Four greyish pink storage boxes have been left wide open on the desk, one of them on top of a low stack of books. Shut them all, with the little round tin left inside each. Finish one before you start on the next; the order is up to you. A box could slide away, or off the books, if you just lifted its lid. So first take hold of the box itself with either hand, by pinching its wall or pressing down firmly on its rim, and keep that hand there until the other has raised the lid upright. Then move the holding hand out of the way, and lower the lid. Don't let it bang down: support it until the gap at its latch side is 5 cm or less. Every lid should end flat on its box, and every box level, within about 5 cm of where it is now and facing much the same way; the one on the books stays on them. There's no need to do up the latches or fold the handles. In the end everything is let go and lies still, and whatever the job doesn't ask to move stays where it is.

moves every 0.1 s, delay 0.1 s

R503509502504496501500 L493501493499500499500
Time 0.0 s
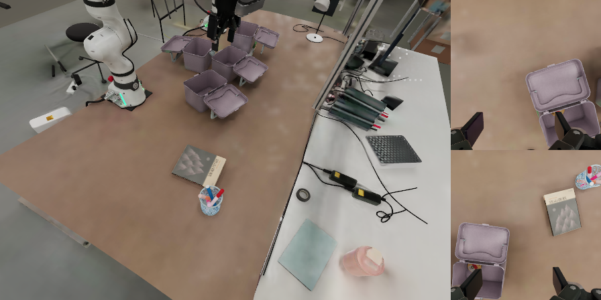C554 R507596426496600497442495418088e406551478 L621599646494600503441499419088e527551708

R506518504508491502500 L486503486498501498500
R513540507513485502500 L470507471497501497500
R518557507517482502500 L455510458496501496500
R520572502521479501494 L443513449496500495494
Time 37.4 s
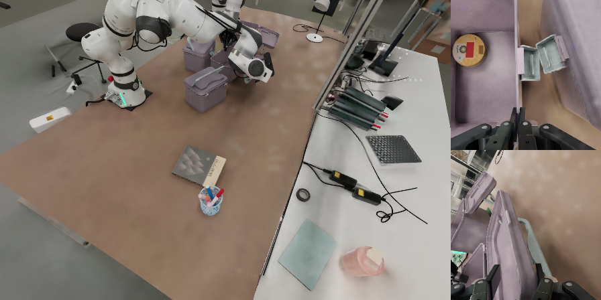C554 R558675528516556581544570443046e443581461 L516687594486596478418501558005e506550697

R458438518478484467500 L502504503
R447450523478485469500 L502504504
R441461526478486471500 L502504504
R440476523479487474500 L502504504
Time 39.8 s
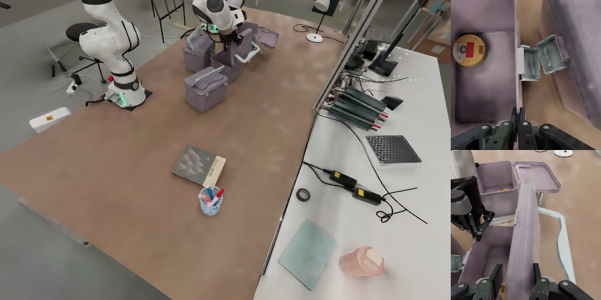C554 R528649546534572561587500451042e401549497 L516687594486596478419501558005e506550697

L502504504
L502504504
L502504504
L502504504
L502504504
L502504504
R500501499499500501500 L502503504501500500540
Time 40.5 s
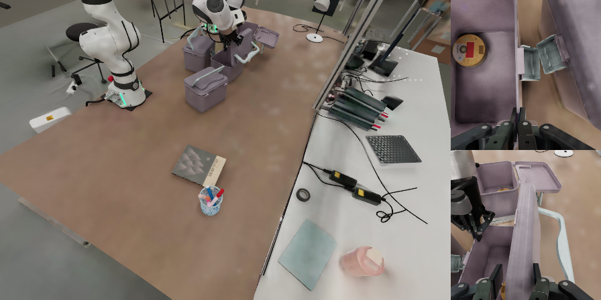C554 R528649546534572561587500451042e401549497 L516687594486596478419501558005e506550697

R499501497 L502503504501500500540
R498501497498499502500 L502501504501500500539
R498502496497499502500 L501495503500500500530
R497502495495498502500 L503482504499500500521
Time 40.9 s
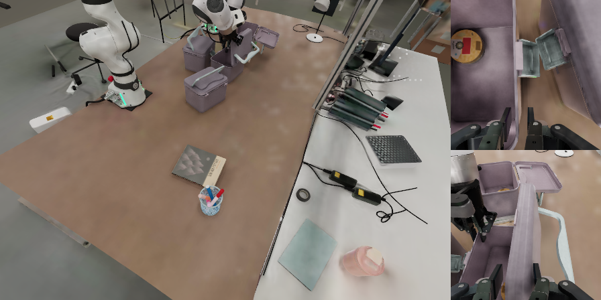C554 R528649546534572561587500452042e401549497 L516689595486597480419500558028e506551696

R495503495494498501500 L506471506499500500513
R493504497493497500500 L515451515
R492505498491496499500 L523433526500500501500
R487508502488493496507 L532420537501497504500
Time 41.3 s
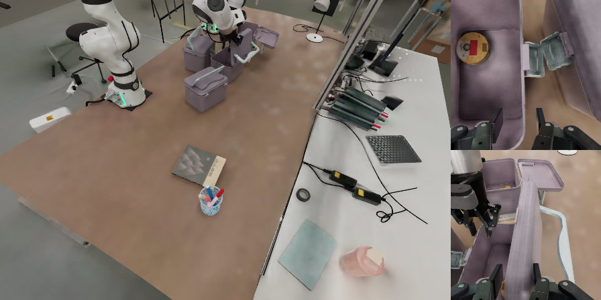C554 R527649546532573560589499454042e401549497 L519685594486597478419501558046e506550699

R482511506486491494507 L538414546502495507500
R475516512484489490512 L543417553503493510500
R470520515482488487507 L545423555504492511500
R469526517481486484516 L549431555504492513505
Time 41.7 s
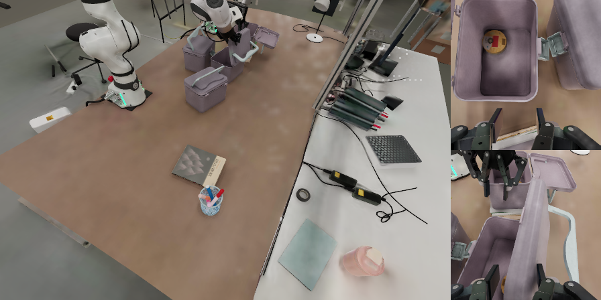C554 R523651550531576558593490464054e399549501 L532663603480595477416495553046e507546716

R469530517480485481510 L551437554505492514505
R473533515479484480520 L555445553506492515505
R477536513479483480512 L558451552507491516500
R482536511481483482516 L562459550508491516500
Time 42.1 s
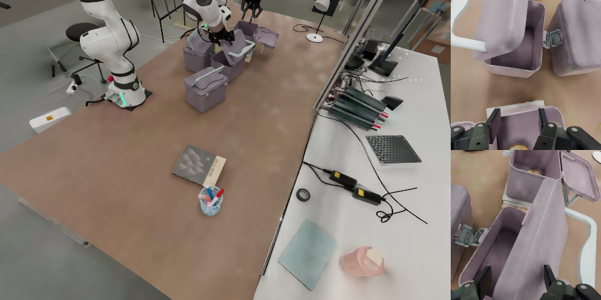C554 R516658557534578552594472480069e394549506 L547648614470593477413483546051e507546726

R485536511483482483506 L566466547508491517500
R488532509486483485505 L570477541509491518505
R490529507488483487500 L574486536510490520505
R490523503491486491500 L576498528511491520505
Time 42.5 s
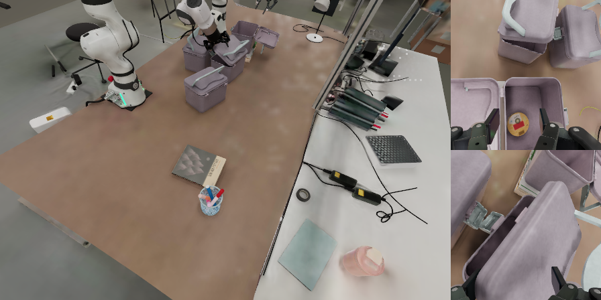C554 R510669560541581542588453505085e400549502 L570637630456587478413465533055e514547722

R490518499493489493500 L579508522511491520500
R488511493495493494500 L579521511512492520500
R487506489496495495500 L578530503512493520500
R484501483497498497500 L571541491513494519500
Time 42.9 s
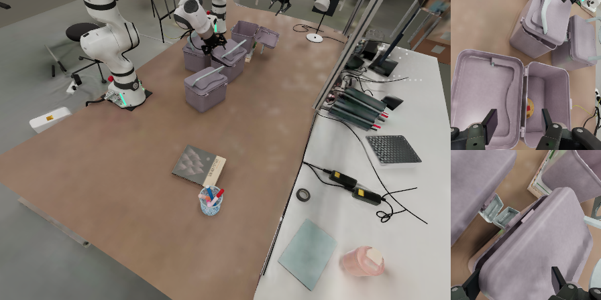C554 R506674560541581542584449517085e407550494 L594641636443579477418446520059e530554703

R483498479498499497500 L566548482513495518500
R494489481498500497500e481495487 L551550470513496517506
R500487486498500498500 L532531476511498512506
R511479490 L525527471511498511500
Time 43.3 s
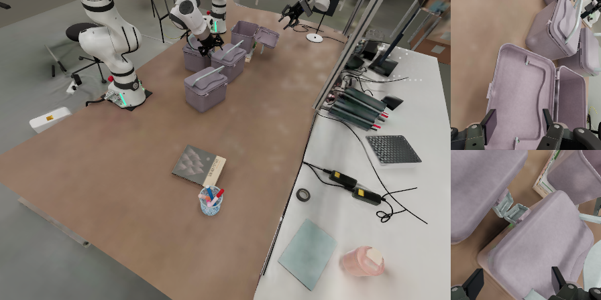C554 R502673556542581542583447519085e404549490 L611659631431569478428432510063e553575687

R510483493 L516506481510499507500
R517475506 L510504479510498507500
R522467520497501501500 L505507478511497508500
R526464541497501501500 L500504482510496507500
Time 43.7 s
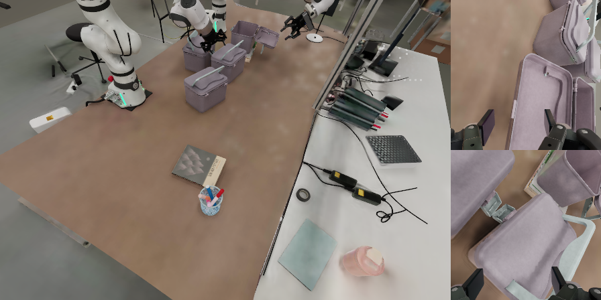C554 R506664556542580543582446519085e399548488 L615669622426564481434425506065e564593682

R530465555497502500500 L497502489509497505500
R531475568493500498500 L498493497507498503500
R531484575489498497500 L499484502506499502500
R531495579479491493488 L500478504506499501500
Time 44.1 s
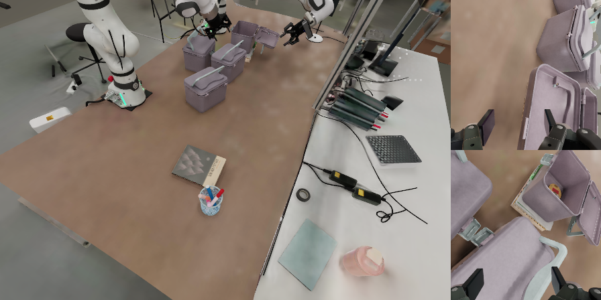C554 R512652572541581543582447522085e398548494 L615676617423562482437422502065e567602681

R533501581470485489488 L500478505505498501500
R535507583462478487481 L500479505505498501500
R536510586457474486490e515544606 L499480505505498501500
R539516585454471487480e517559612 L499482504505498501500
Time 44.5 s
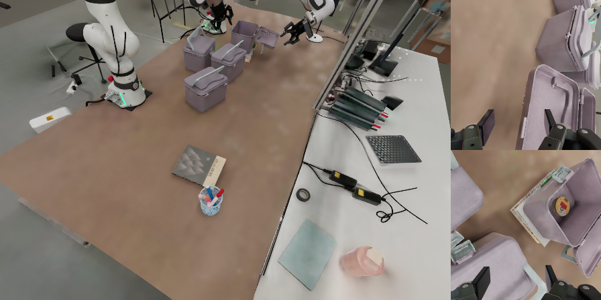C554 R517652593540588526571452552067e403553513 L615674617423562483437422501065e568602681

R543519583452468487490 L499487504504499500500
R545523570454469489483 L499492503
R547527556457471491492 L499497503
R541522538468479493492 L499501503
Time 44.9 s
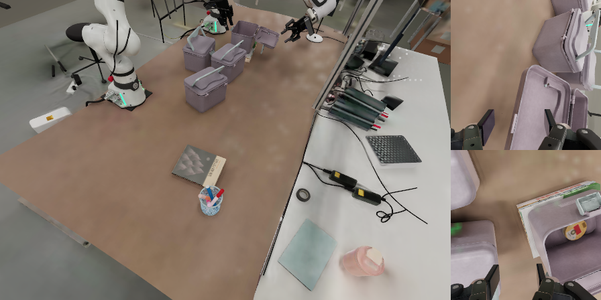C554 R523659612541591499547480586047e407568538 L615670617423561483438422498065e568602681

R535515525478485494500 L499503503
R526504516488491495500 L499503503
R518495513494495496500 L499503502
R511489512498497497500 L499502501
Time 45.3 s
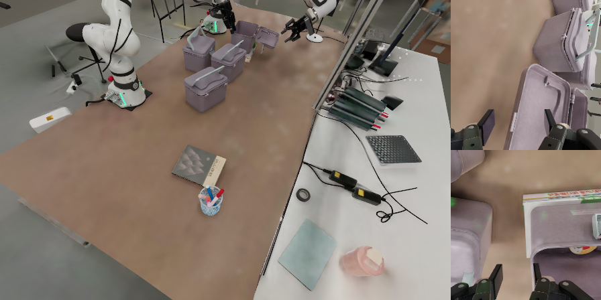C554 R530667617544588484534500594043e413582550 L615670618423562484438422497065e568601681

R507488511499497497500 L499502501
R505490511500497497500
R504492511500498497500
R503494509500498497500
